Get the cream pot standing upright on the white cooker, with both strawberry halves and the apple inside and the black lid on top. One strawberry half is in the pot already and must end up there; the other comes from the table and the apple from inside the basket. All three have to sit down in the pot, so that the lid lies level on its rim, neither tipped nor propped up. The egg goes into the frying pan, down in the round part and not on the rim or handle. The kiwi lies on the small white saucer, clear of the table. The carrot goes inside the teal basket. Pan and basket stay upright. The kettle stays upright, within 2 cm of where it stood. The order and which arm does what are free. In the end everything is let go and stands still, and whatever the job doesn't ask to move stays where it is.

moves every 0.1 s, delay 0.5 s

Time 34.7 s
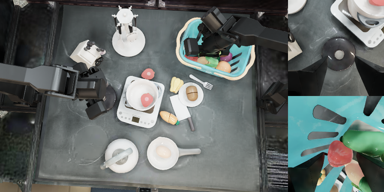C578 R544715337460592501591540513059 L456702300529594515545500411048

R500502500
hold
hold
hold
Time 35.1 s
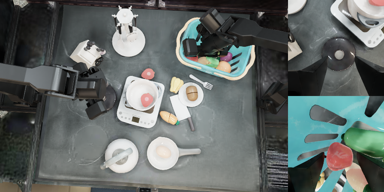C578 R543716338460592502591539513059 L456702300529594515545500411048

R500502499
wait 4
R500501499500500501477
R500500500500500501477
R502501499500500500488
R502501500500500499491
R501502500500500499491
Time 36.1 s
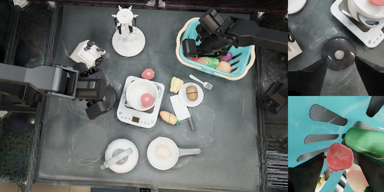C578 R543717338460592502591539513059 L456702300529594515545500411048

R501501500500500499491
R504486501
R506471502
R503456501
